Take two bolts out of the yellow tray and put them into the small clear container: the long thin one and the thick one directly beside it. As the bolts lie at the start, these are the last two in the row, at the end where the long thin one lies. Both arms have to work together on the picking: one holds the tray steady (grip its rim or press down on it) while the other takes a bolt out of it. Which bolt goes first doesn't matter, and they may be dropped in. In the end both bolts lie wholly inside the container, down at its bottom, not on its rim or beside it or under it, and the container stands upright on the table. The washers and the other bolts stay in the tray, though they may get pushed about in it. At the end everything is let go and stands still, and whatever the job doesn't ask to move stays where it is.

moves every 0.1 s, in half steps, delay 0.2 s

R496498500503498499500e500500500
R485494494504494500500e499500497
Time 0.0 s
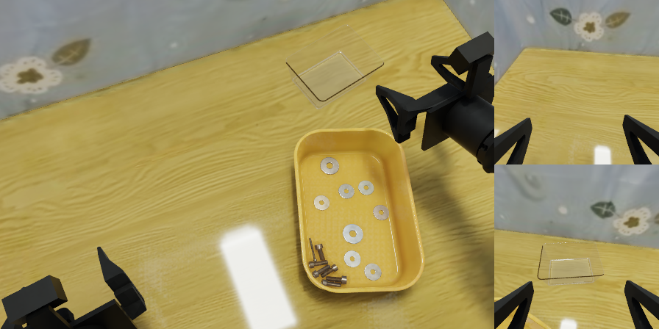C566 R554627337456534583588498548089e627618196 L447630274456539581588501548089e529616138

R471484491511486497500e500500500 L497498501
R452472483518478496500e502500501
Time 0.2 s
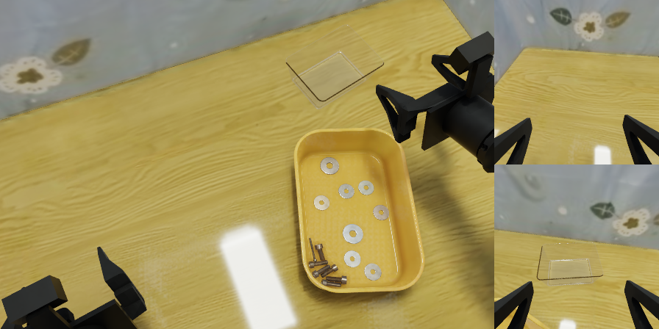C566 R554626337456534583588497548089e627618196 L447630274456539581588501548089e529616138

R440462476524472493500e501500503
R432460466529464489500e501500503
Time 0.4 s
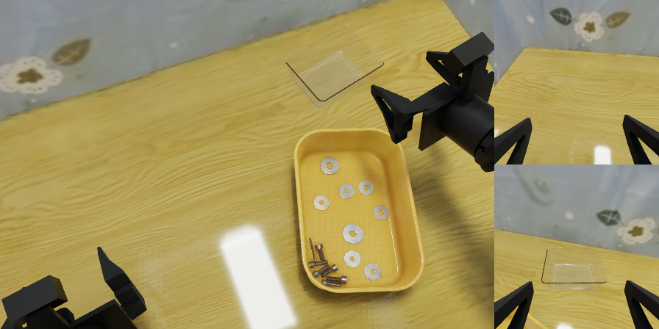C566 R550624337451530582585493553089e627618196 L447630274456539581588501548089e529616138

R422462454533458486500e500502504
R418466443535454483500e502502505
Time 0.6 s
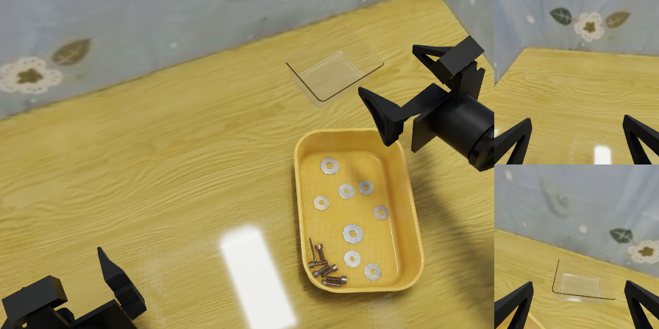C566 R544619334443524579578484561089e627618197 L447630274456539581588501548089e529616138

R414476429536450477500e502502505
R418488417536446472500e501502507
